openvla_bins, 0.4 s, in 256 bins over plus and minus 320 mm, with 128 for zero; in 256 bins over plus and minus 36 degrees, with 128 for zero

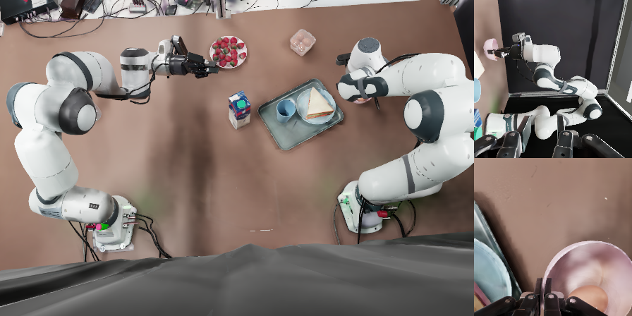R 499 -296 1338, 16 25 95, 98 -14 -13, 6. L -86 -339 1116, 97 12 -20, -16 -29 -95, 35. Camera 1304, -1 -26 -97

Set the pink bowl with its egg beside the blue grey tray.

137 146 127 128 130 140 1 128 128 128 128 128 128 101
